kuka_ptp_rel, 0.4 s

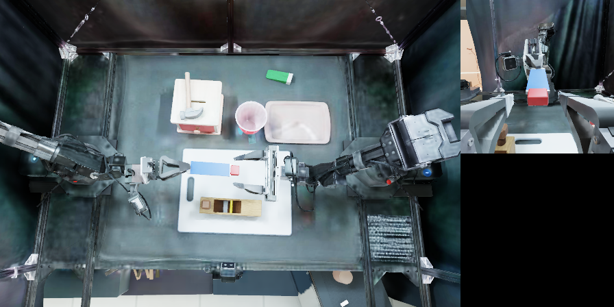R joints 12 9 56 14 -77 -4, -43 -24 195, 2 99 17, 100 -2 -2, 54. L joints -19 -26 65 -35 -35 117, -40 108 222, 0 -99 -17, -1 -17 99, 5. Camera -176 -12 974, 23 1 -97, 1 -100 -1

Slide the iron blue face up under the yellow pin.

L: PTP_REL {A1 0.00, A2 0.00, A3 0.05, A4 0.00, A5 0.00, A6 0.00}
L: GRIP(0.0)
